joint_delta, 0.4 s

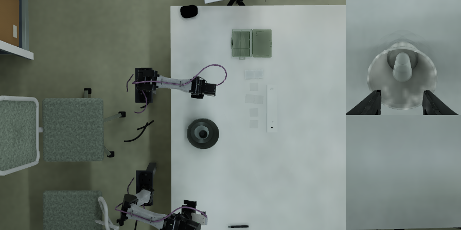R joints -14 74 90 -78 -6 -11, 272 -358 309, 47 0 -88, -2 -100 -1, 90. L joints -6 92 68 -58 0 0, 309 274 127, 14 -2 -99, -11 -99 0, 32. Camera 173 176 1987, -1 -2 -100, 100 0 -1

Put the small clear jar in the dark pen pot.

L499508504489497497499
